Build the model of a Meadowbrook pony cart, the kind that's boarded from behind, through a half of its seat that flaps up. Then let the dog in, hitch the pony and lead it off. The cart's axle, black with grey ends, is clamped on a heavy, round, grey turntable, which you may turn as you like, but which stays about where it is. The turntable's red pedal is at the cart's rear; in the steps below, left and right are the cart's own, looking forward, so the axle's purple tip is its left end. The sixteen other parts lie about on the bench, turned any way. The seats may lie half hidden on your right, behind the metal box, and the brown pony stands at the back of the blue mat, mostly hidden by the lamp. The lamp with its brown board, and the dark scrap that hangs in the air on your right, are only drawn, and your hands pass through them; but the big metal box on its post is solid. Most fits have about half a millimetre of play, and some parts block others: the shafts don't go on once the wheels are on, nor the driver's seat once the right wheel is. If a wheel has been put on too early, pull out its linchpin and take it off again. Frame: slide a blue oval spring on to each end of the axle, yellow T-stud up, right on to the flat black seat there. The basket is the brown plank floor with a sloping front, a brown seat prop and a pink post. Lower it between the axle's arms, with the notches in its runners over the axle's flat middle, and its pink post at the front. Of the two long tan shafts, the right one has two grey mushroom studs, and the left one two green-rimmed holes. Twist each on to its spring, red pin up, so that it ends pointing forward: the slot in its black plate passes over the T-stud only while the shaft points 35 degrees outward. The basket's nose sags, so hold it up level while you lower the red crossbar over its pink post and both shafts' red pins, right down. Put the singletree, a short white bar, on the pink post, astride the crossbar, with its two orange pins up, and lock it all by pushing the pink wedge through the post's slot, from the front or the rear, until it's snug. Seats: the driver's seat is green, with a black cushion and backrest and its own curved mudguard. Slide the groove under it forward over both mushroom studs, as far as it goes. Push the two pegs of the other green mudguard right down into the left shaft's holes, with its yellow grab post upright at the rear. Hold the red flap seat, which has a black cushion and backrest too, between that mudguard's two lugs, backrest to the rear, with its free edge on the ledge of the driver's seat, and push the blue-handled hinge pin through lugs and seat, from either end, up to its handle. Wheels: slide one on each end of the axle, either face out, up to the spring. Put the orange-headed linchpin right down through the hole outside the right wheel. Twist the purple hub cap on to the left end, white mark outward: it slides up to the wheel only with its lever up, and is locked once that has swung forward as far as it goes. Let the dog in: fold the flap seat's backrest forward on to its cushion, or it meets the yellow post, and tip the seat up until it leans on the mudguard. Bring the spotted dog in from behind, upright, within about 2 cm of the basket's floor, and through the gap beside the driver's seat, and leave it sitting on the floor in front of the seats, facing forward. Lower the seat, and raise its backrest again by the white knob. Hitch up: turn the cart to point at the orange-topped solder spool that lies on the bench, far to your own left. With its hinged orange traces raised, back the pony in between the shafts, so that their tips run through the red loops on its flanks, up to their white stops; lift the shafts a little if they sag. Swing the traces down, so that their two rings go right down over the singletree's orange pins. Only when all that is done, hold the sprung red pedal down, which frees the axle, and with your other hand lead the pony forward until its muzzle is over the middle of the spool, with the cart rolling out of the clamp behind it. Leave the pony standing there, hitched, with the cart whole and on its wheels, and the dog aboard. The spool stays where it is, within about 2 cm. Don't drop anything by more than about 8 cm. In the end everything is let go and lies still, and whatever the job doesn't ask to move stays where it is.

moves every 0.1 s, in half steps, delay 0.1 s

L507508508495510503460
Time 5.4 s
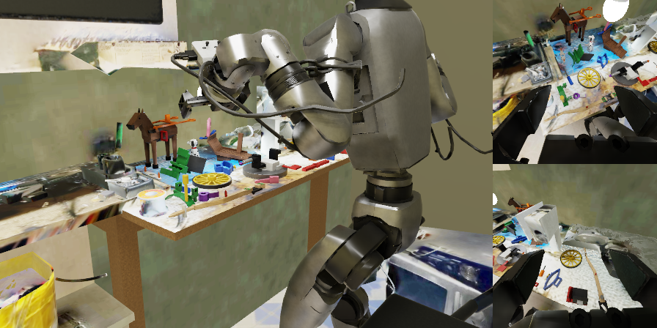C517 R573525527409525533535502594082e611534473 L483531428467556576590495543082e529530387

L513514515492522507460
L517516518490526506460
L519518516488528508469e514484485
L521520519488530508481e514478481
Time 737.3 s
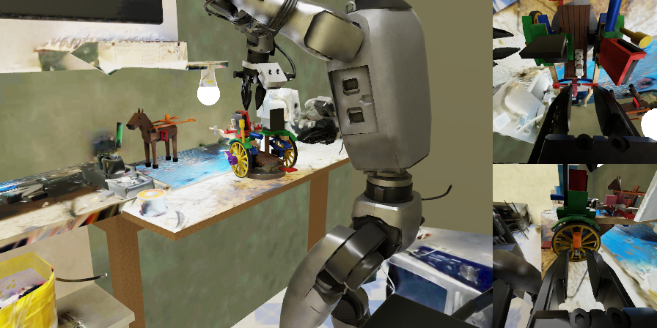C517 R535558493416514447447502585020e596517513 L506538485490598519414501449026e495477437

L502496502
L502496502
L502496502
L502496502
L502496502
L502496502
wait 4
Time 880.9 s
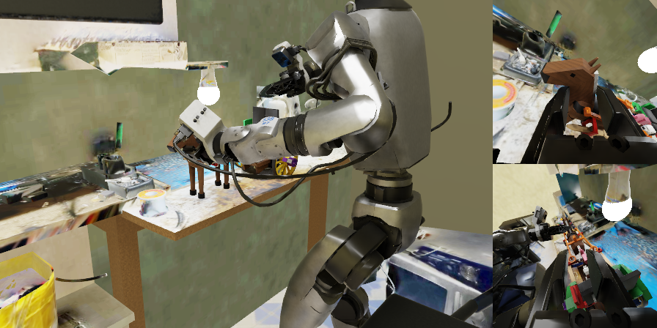C517 R512527473418522447454529584022e588507519 L474548440436517575557446561033e541526383

R521480519487520514500
R522482519491522512500
R522482519493524513500
R516484510496516511500
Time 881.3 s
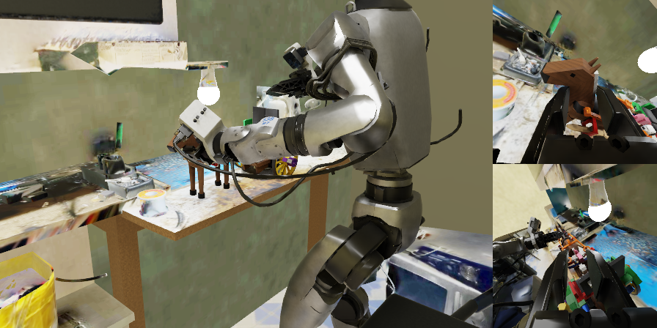C517 R516526477410514459465532588022e595508517 L474548440436517575557446561033e541526383

R516488510498516510500
R522492513501518506500
R527496516503522505500
R523494509503516505500
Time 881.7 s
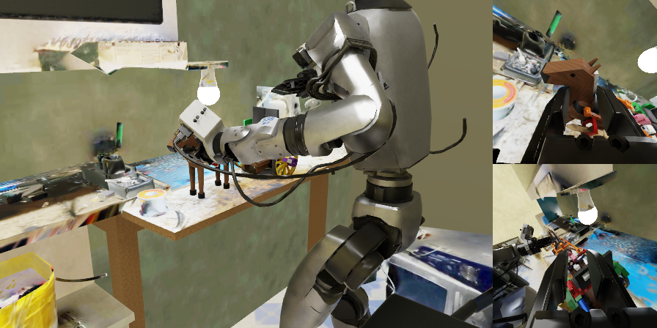C517 R518525480406511469473531591022e599508515 L474548440436517575557446561033e541526383

R521498509505516503500
R524504511508518502500
R528508514510520502500
R521504507508514502500
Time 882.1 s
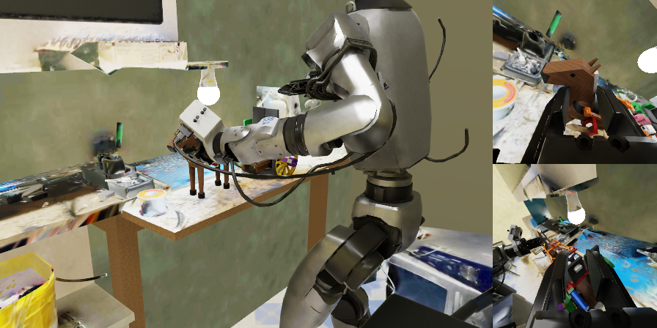C517 R523527484402511483486525596022e604508514 L474548440436517575557446561033e541526383

R515508505508510500500
R515516505509510498500
R516524510511512496500
R516526512513512497500
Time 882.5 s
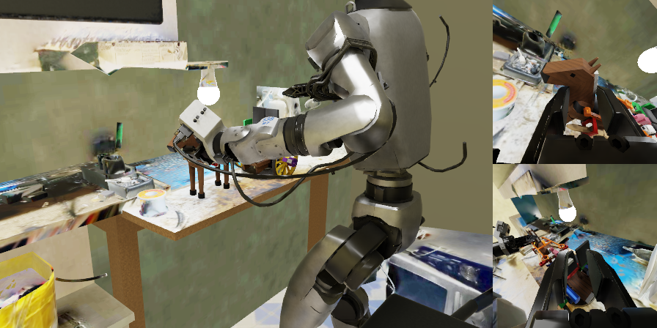C517 R525529487401512492494519598022e606508512 L474548440436517575557446561033e541526383

R514522509511508498500
R511526506509506498500
R507530504509504496500
R505532503509502496500
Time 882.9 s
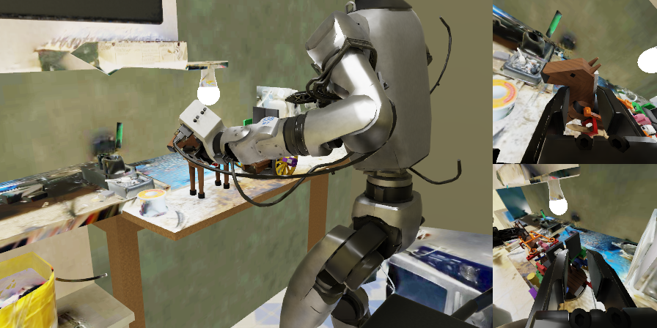C517 R526533489401513498499512599022e607510511 L474548440436517575557446561033e541526383

R507534504510502494500
R509536504508502491500
R507536504508502491500
R507538506510500492500
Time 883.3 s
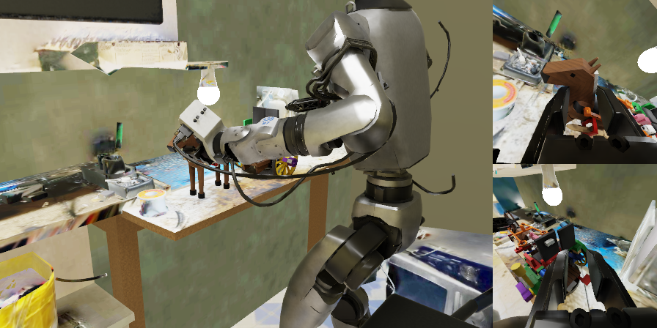C517 R526538491401515501501506600022e607512510 L474548440436517575557446561033e541526383

R506528499505500495500
R508526500505500495500
R508528500505500495500
R507532504508502493500
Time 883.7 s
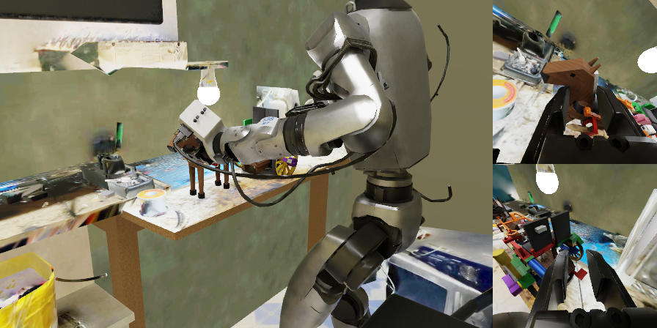C517 R527543493402518503503499600022e606514510 L474548440436517575557446561033e541526383

R507534504510502494500
R507536504510502494500
R510538502510502492500
R508534502508502493500
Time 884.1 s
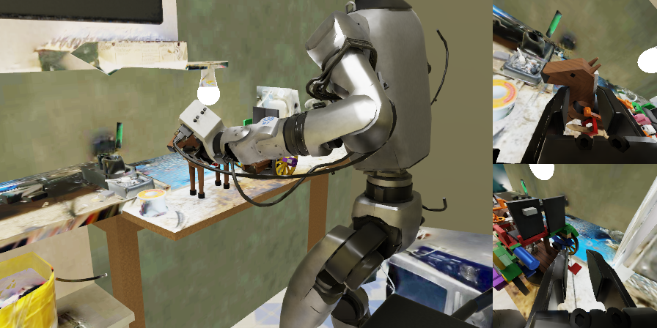C517 R527548495402520506505493600022e606516509 L474548440436517575557446561033e541526383

R508526500505500495500
R508524500503500495500
R509524498503500495500
R507522497503500495500
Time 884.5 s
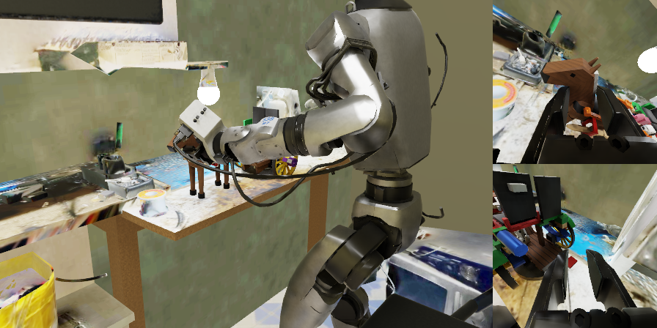C517 R527552497403522509506488599022e605518508 L474548440436517575557446561033e541526383

R507522497505500495500
R507520497
R507520495503500497500
R507518495
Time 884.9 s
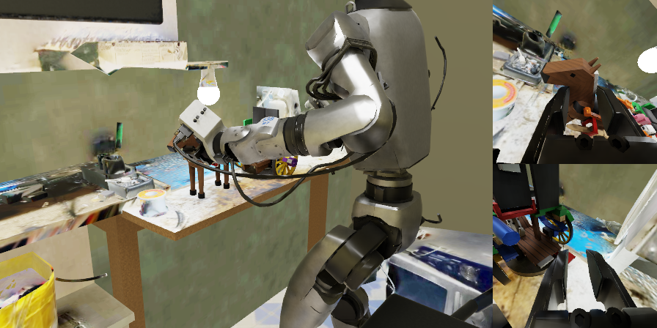C517 R527555498403523510507484598022e605519507 L474548440436517575557446561033e541526383

R506516493501500496500
R507514495
R508514493503500497500
R507516495
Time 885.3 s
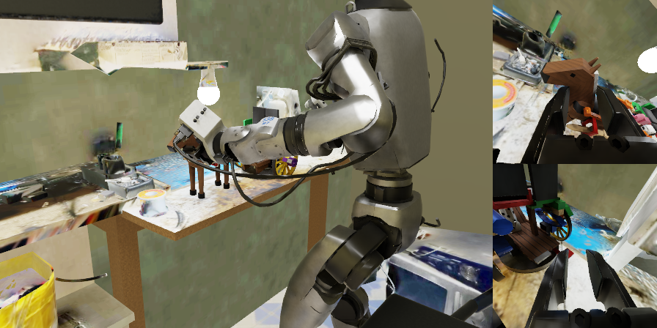C517 R528558498404524512508482598022e605520507 L474548440436517575557446561033e541526383

R506514493501498496500
R507516495501498496500
R506514493501498496500
R506514493
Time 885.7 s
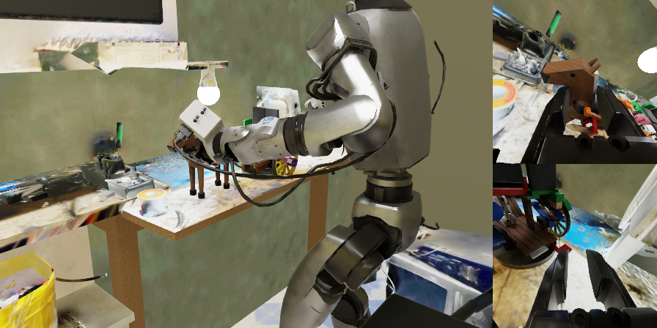C517 R528560499404525513508479597022e604521506 L474548440436517575557446561033e541526383

R506512493501500496500
R506514493
R506510493
R506510491
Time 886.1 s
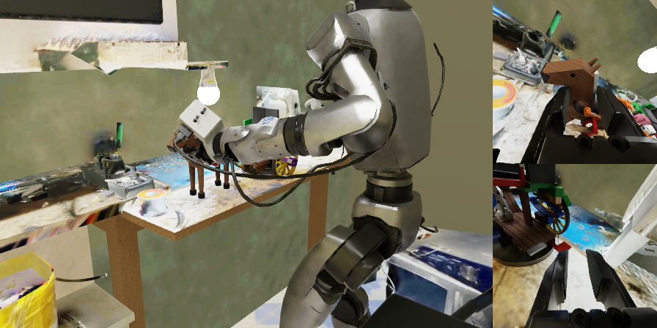C517 R528562500404525514509477597022e604522506 L474548440436517575557446561033e541526383

R506504491
R504504491
R504502491
R504502489
R504502489
R504502489
R504502489
R504502489
R504502489
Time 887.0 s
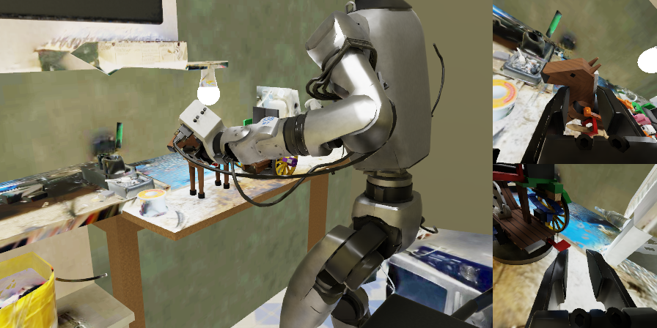C517 R528562500404526514509477597022e604522506 L474548440436517575557446561033e541526383

R504502493
R503502495
hold
hold
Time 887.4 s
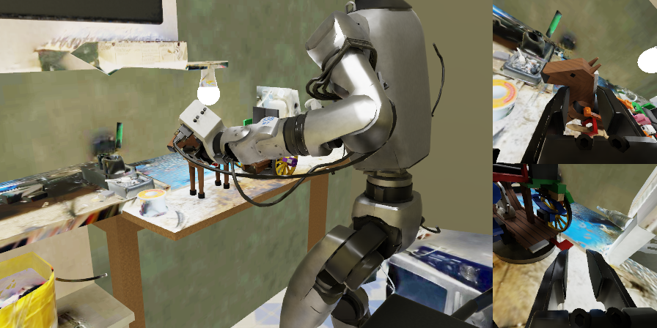C517 R528562498404526513508478597022e604522506 L474548440436517575557446561033e541526383

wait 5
R491504502502500500500
R483504504
R478506506504500501500
R480506506
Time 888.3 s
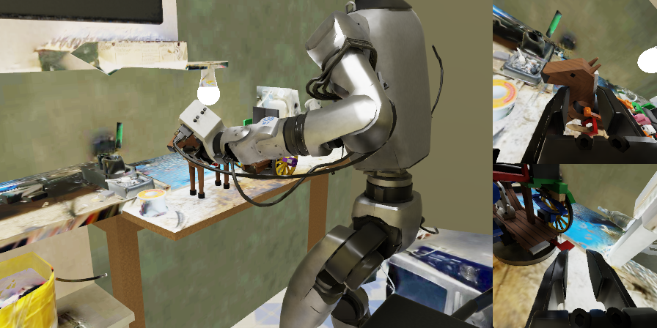C517 R527562499404526513508478597022e603523506 L474548440436517575557446561033e541526383

R480506506
R480506506502502500500
R482504506
R484504507
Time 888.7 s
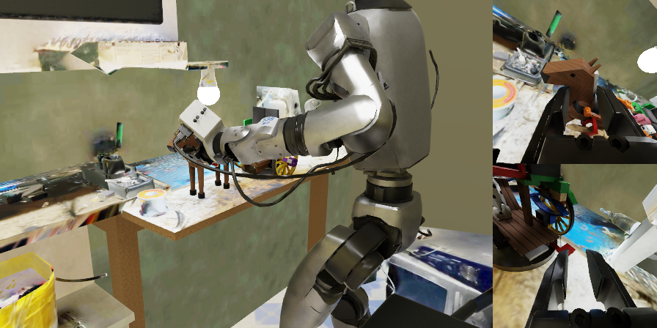C517 R524564499404525513507476597022e601525506 L474548440436517575557446561033e541526383

R486502509
R484504507
R487502505
R487502505500502500500
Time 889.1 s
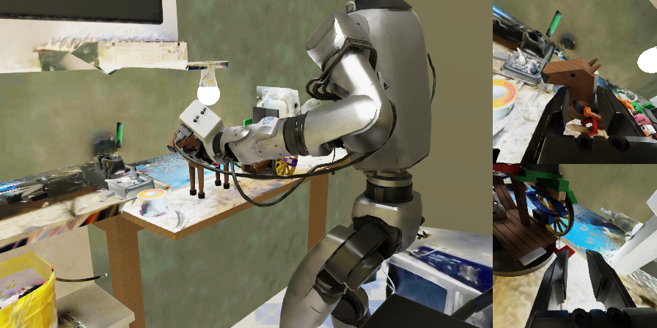C517 R522564499404525514507475597022e599526505 L474548440436517575557446561033e541526383

R486502507
R484502507
R486502507502502500500
R487502505
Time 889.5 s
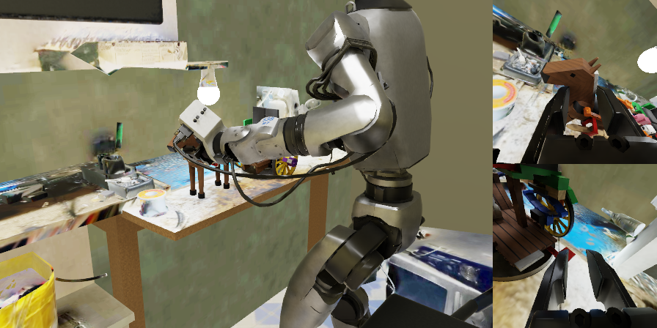C517 R520565499404526514508475596022e598526505 L474548440436517575557446561033e541526383

R484500507
R484500507
R484500507
R489500506
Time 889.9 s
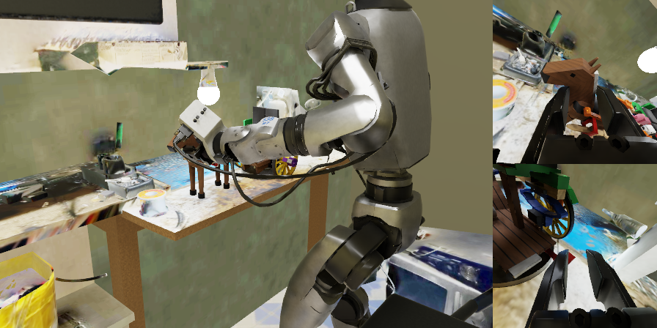C517 R519565500404525515508474596022e597527505 L474548440436517575557446561033e541526383

R492498507
R495498505
R495498505
R495498505
R495498505
R493496503
R493496503
R493496503
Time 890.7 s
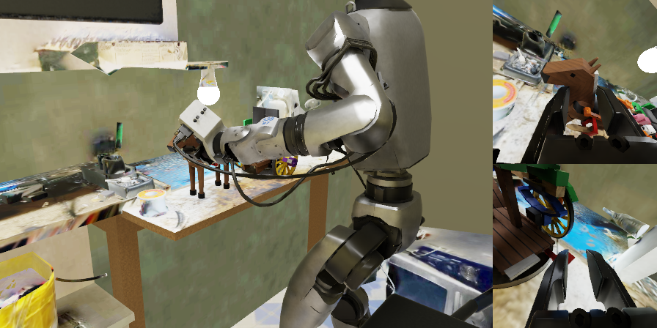C517 R518566500405526515508474596022e596528505 L474548440436517575557446561033e541526383

R493496503
R493496503
R493496503
R495496503
R495500505
R493504505
R493504505
R493504503
R493506503
R493506503
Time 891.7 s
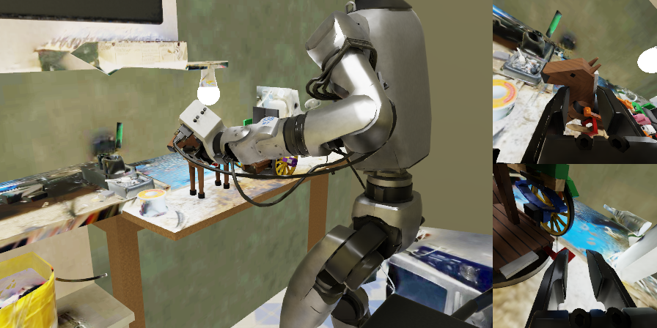C517 R518567500405526515508474596022e595528504 L474548440436517575557446561033e541526383

R495508503498502500500
R495510503
R495510503
R497508503
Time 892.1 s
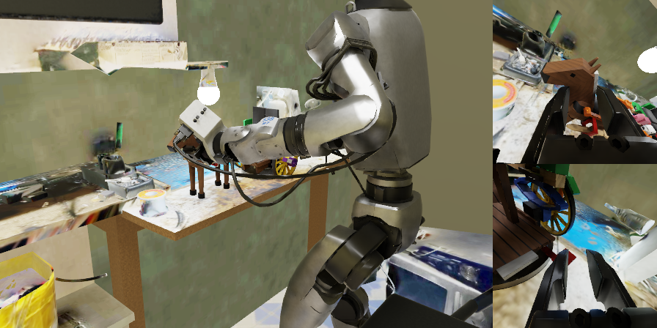C517 R517568500404525515509475596022e595529504 L474548440436517575557446561033e541526383

R499506504
R499506504
R499506504
R499506504
R499506504
R499506504
R499506504
R501506504
